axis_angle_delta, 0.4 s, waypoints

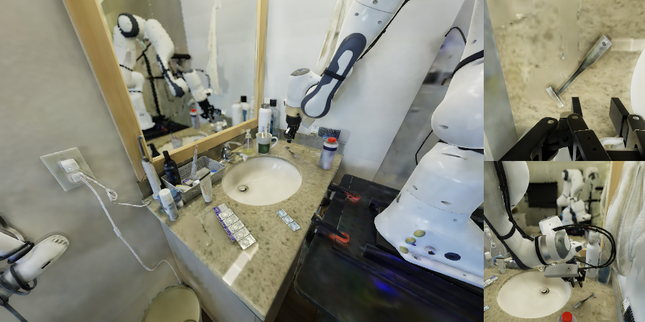R 475 -300 104, 10 -33 -94, 8 94 -32, 34. Camera 181 502 440, 54 -68 -51, -79 -62 0

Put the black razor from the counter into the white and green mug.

position: -3.1 -0.6 -3.2; rotation: 0.37 0.00 -0.93 37.5; gripper: 3.4
